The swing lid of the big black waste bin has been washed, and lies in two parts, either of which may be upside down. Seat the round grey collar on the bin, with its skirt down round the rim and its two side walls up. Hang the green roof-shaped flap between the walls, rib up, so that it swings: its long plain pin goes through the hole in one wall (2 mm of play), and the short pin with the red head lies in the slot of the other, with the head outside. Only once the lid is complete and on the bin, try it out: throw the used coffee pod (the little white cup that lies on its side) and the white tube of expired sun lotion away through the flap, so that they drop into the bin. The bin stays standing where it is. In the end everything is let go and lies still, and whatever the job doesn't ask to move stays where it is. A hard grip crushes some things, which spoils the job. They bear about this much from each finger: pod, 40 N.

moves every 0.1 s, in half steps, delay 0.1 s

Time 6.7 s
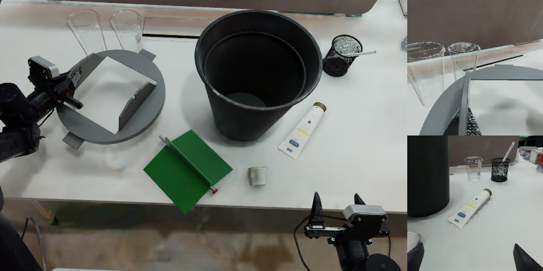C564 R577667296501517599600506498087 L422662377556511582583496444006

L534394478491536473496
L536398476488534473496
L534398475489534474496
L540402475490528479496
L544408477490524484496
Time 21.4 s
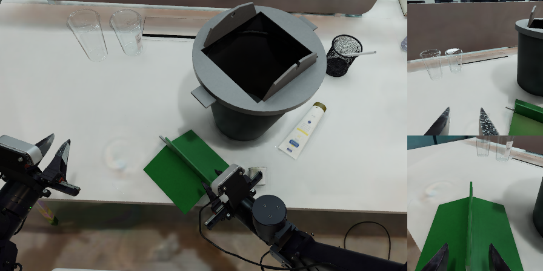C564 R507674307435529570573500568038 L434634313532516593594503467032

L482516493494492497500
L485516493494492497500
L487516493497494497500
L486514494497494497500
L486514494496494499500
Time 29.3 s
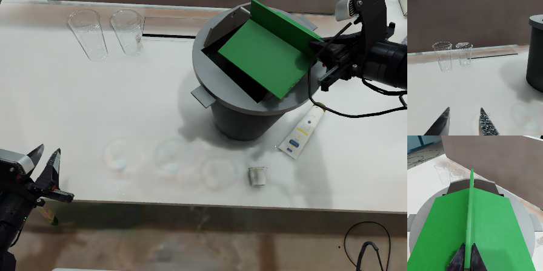C564 R548601344443543569577501563005 L429637310524518595597501475032

R494504503497498494495
R493506501497498494495
R493502501
R494496500
R497490497
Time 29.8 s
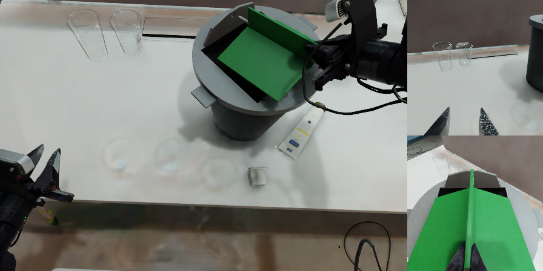C564 R548604345444548567577501563005 L429637310524518595597501475032

R496488496
R496488496
R496488496
R497490497
R497492497
R497494497
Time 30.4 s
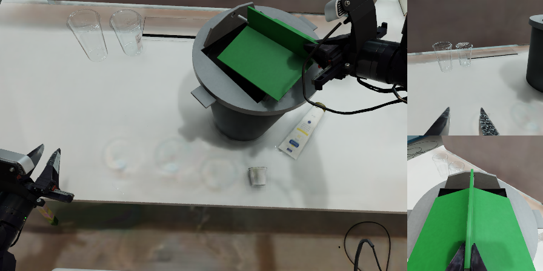C564 R548604345444548568577500564005 L429637310524518595597501475032

R497496497
R499496499
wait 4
R497504503
R497508506
R494512508500502497495
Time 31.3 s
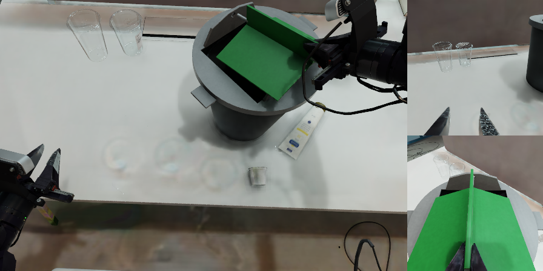C564 R547603345443547568577500564005 L429637310524518595597501475032

R494512508
R496510510
R498510513
R500510511
R503510509
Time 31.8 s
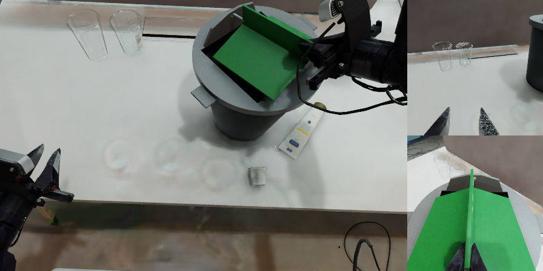C564 R545604346443547568576498565005 L429637310524518595597501475032

R504508507
R503506506
R503506506
R503506503
hold
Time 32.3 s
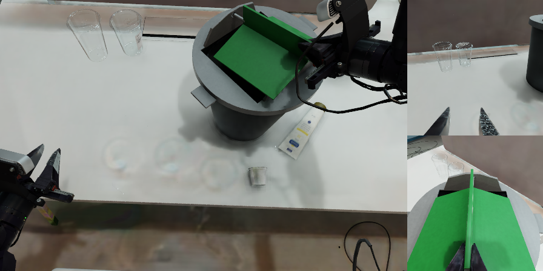C564 R546605347444548568577498564005 L429637310524518595597501475032

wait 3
R499500501
hold
R497500503
R497500503
R496500504
R496498504
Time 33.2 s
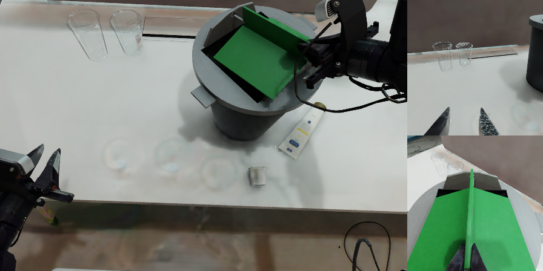C564 R545606347445548568577499564005 L429637310524518595597501475032

R496498504
R497498503
R497498503
R496498504
R496498504
hold
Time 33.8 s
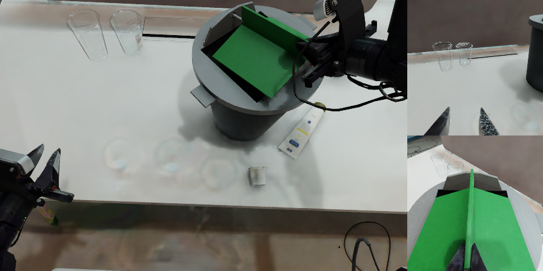C564 R545606348445548568577499564005 L429637310524518595597501475032

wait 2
R494500506
R491502511
R488504514499502501495
R487504513
R490502513
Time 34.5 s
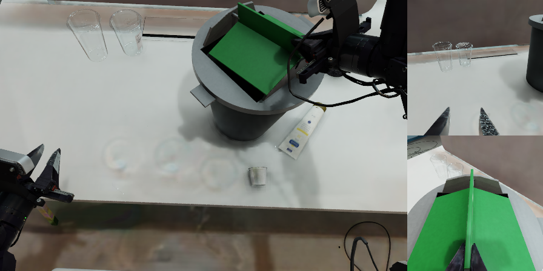C564 R543606350445548568577499564005 L429637310524518595597501475032

R490502513
R494506506503500503495
R499510501504500504495
R503510497508500506495
R503510494508500506495
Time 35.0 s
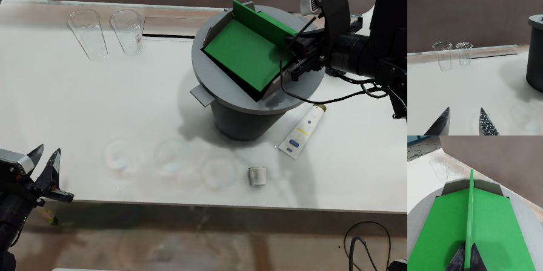C564 R541607352444546569577499563005 L429637310524518595597501475032

R502512493508498509495
R503512492508498509495
R503512492508498509495
R503512492508498509495
R502506493506498506495
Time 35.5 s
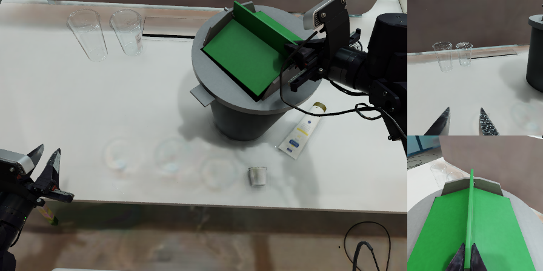C564 R541611352442537572577499563005 L429637310524518595597501475032

R502506493506500506495
R502510493507500507495
R502506493506498506495
R501500496
R500498494
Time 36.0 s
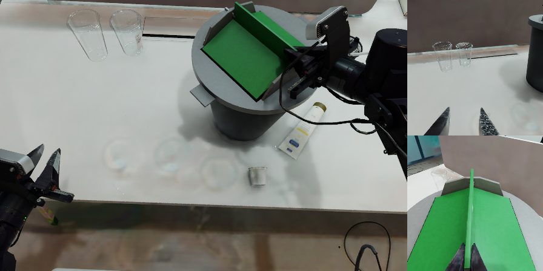C564 R542613351440531574577499563005 L429637310524518595597501475032

R499498496
R499498496
R499496496
R499498496
R499498496
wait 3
R499500499500500500514
R499500499500500500507
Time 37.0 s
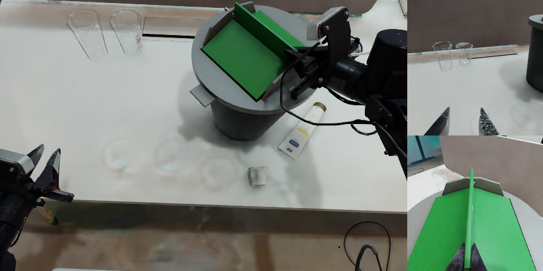C564 R542613351440531574577499564005 L429637310524518595597501475032

hold
R503508503
R503510503
R503508503
R503508503
R504506501497502500510
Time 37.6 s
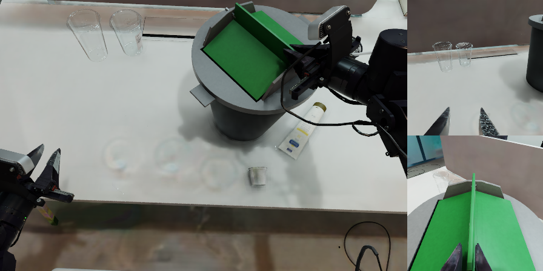C564 R542612350439529574577498564012 L429637310524518595597501475032

R503502500497502500510
R510490490499500499510
R517478480499500499505
R526460469
R527446459
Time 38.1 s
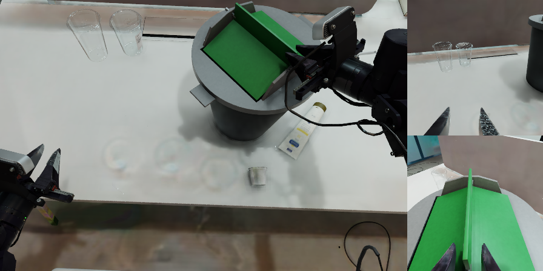C564 R544611349441532574578501562024 L429637310524518595597501475032

R516462471
R503484483
R497498494
R497498497
R497496497
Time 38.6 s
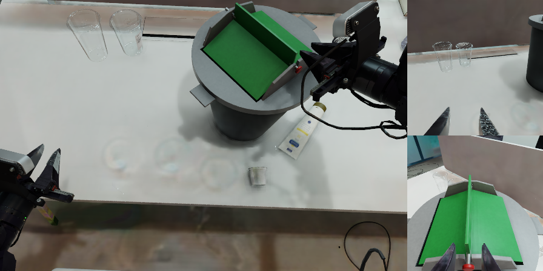C564 R548606345441532574578500562024 L429637310524518595597501475032

R497496497
R497496497
R499496499
hold
hold
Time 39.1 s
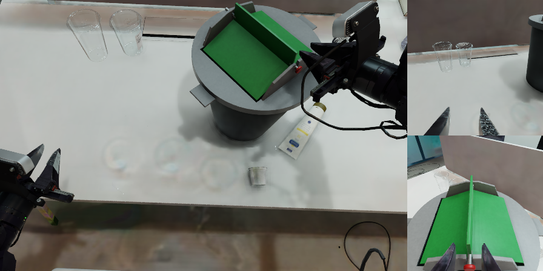C564 R548605345440531574578500563024 L429637310524518595597501475032

hold
hold
R503502469496508501514
R505504439491514503514
R505502425490520504508
R508514431487524501514
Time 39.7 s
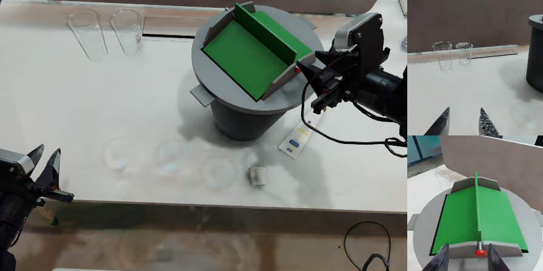C564 R548605337443532576580501560037 L429637310524518595597501475032

R508532434483526500513
R509534446483522500508
R508548459482520498506
R506566469480520494505
R505570473480520494500
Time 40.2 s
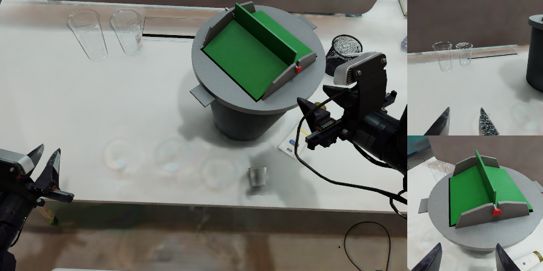C564 R548611322455541579588505547053 L429637310524518595597501475032

R505570479482518493506
R505574482480518491505
R502580482479518490500
R503582480479520490505
R503580480480520491505
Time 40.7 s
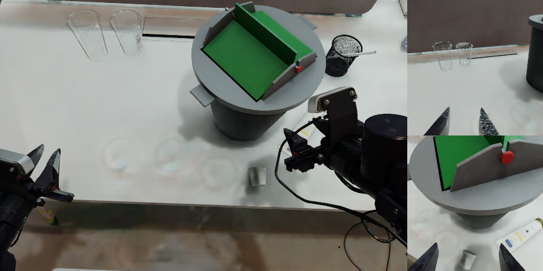C564 R547628316467556576593505536059 L429637310524518595597501475032

R505580482480520491500
R505578482480520491506
R505580482479520490506
R503582480479518490500
R505582479479518490505
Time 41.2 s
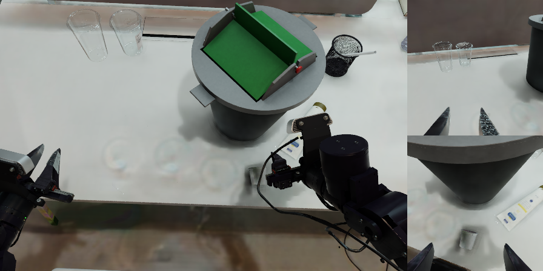C564 R546645311480569569597503525068 L429637310524518595597501475032

R505580479480520488505
R505580479480520488500
R500582486480520491500
R497580491480518491500
R494572497482516493500
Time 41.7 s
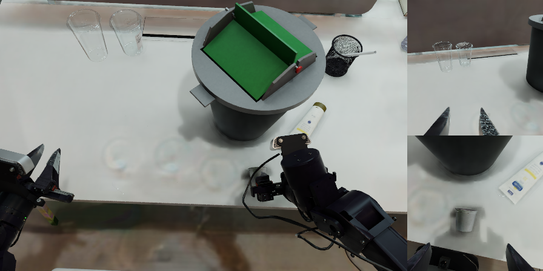C564 R544664306492581558599499514072 L429637310524518595597501475032

R499544501490512496500
R496534507493510498500
R494534511493510498500
R493536510492510497500
R493526510493508498500
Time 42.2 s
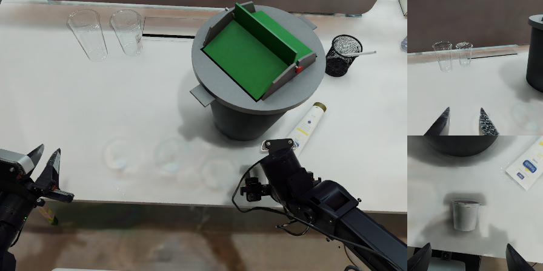C564 R542675307498587549600498507072 L429637310524518595597501475032

R494520508494506500500
R496516507496506501500
R497516506
R498516507497504500500
R498516507496504499500
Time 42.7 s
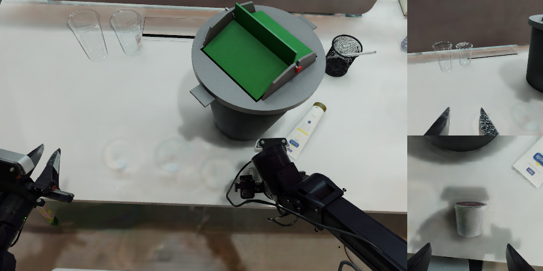C564 R540679308498589546600499505072 L429637310524518595597501475032

R499516504496504499500
R500510503
R501504501
R504502501
R504502501
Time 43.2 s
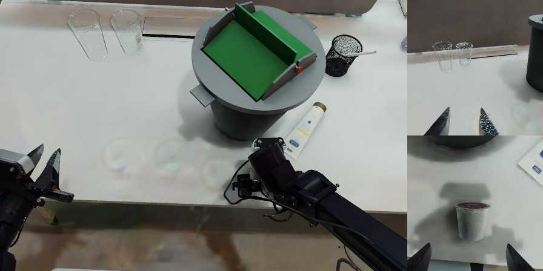C564 R539681309498590544600500504072 L429637310524518595597501475032

R504504501
R504504501
R504502501
hold
hold
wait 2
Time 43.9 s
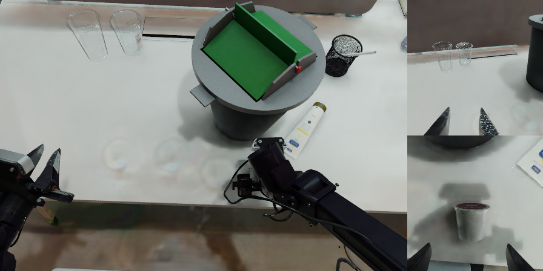C564 R539681309499590544600499504072 L429637310524518595597501475032

hold
R501520504
R501542510
R500550514
R497540514
R496530513
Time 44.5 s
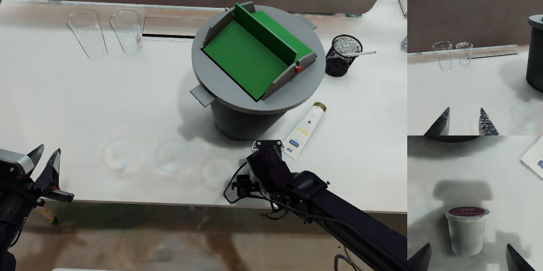C564 R540688310500590543600499502072 L429637310524518595597501475032

R496518507
R496514504500496500496
R497516503
R499518501
R499516504
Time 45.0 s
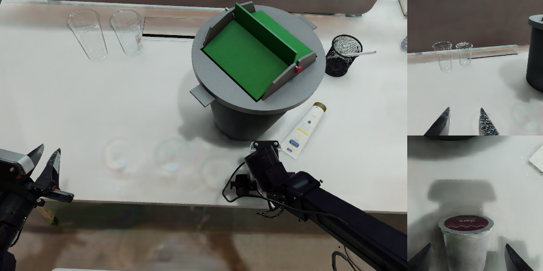C564 R540693313501590544600498502069 L429637310524518595597501475032

R496516504
R497518503
R497514500
R497506500499498501460
R496502499499498501460
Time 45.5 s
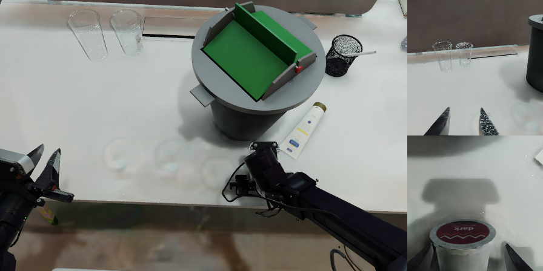C564 R540696314501590544600498502063 L429637310524518595597501475032

R496502499499498501460
R496500499499498501479
R497502497499498501484
R497502497499498501484
R499500499499498501484
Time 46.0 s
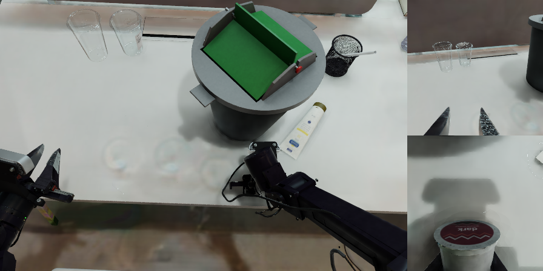C564 R540696314500590544600498502033 L429637310524518595597501475032

hold
hold
hold
hold
R497472486
R493440473
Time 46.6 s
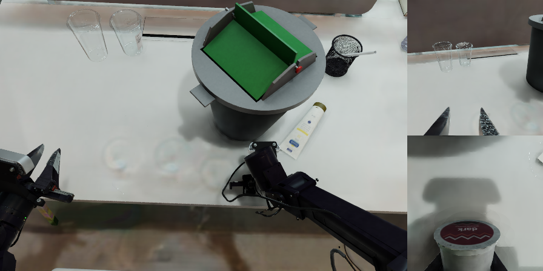C564 R540696313500590543600499503033 L429637310524518595597501475032

R488408470510496502490
R485396473517494503490
R482388473521492502490
R481382474525492503490
R480378480525492506490
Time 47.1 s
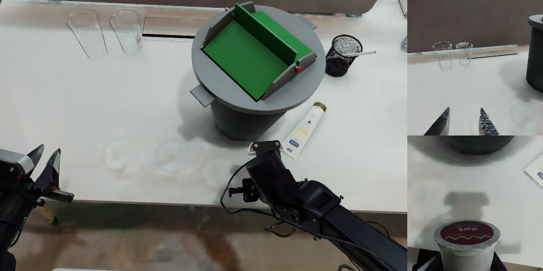C564 R535674306493586551599501511033 L429637310524518595597501475032

R480378486522494509490
R479378498518496510490
R479378507515498513490
R477378517511500517490
R476380521507498518490
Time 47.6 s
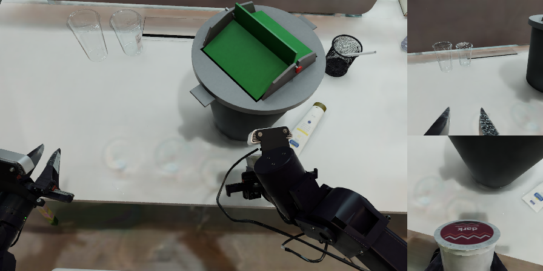C564 R529648304483577562598507518033 L429637310524518595597501475032

R473388529505500520490
R474396534505500517490
R475412546507504516490
R477424556510508516490
R479446565511512511490
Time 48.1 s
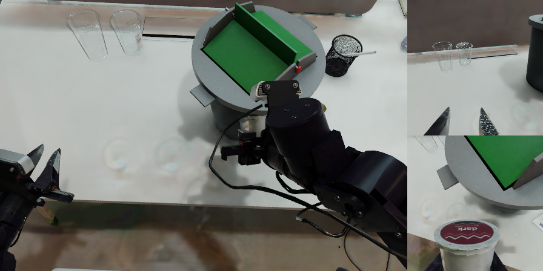C564 R522620313471569566596522520033 L429637310524518595597501475032

R481458569514514509490
R488468559513512507490
R491476565514514506490
R492480575515518504490
R489484580517520503490
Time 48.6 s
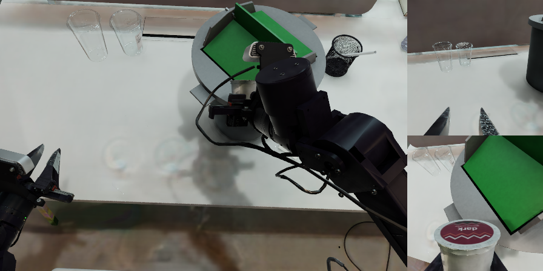C564 R517614327473563573596525514033 L429637310524518595597501475032

R490488582517520503490
R492488583520520503490
R493490585520522503490
R496488559515516504490
R496488559515516504490
